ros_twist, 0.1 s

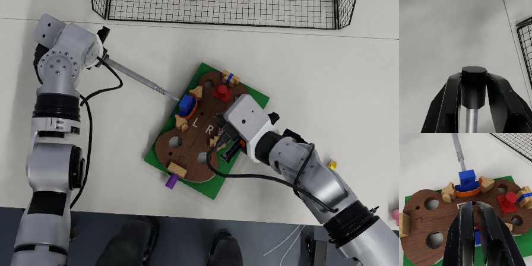R 335 -28 130, 40 75 -53, 88 -48 -1, 5. L 421 232 82, 31 16 -94, 93 -27 26, 22. Camera 144 -33 823, 22 5 -97, 21 -98 0

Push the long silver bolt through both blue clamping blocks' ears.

right_twist: {linear: {x: 0.047, y: 0.129, z: -0.019}, angular: {x: 0.00, y: 0.00, z: 0.00}}
right_gripper: {position: 0.005}
left_twist: {linear: {x: -0.004, y: -0.028, z: 0.004}, angular: {x: 0.00, y: 0.00, z: 0.00}}
left_gripper: {position: 0.010}
